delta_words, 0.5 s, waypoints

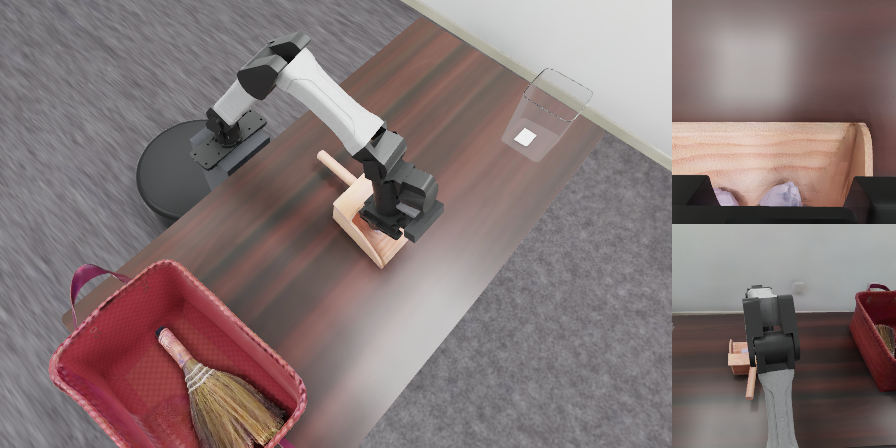R 96 931 482, 17 98 -14, -67 1 -74, 33. Camera 959, 0 89 45, 100 -1 0

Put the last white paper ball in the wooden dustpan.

R left 1 up 2 away 1 tipleft 1 open 14
